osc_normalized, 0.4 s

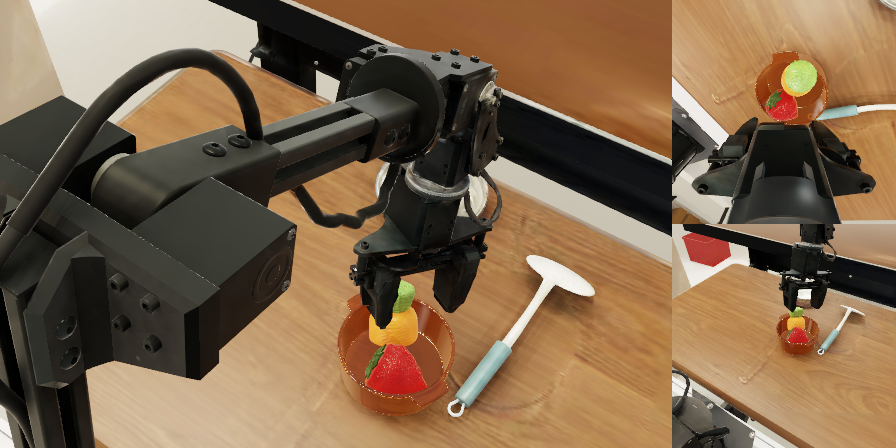R 277 -24 100, -30 -5 -95, 80 -56 -22, 47. Camera -9 -144 575, 52 33 -79, 53 -85 0

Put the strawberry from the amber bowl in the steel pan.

[-0.022, -0.025, -0.048, 0.016, 0.206, 0.300, -0.68]
